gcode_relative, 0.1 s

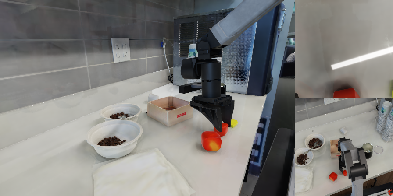R 255 -7 32, -10 1 -99, -22 -98 1, 42. Camera 103 481 280, 66 -68 -31, -72 -69 -4

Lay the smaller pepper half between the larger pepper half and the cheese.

G91 G1 X0.0 Y0.0 Z0.0 A0.0 B0.0 C0.0 S36.3
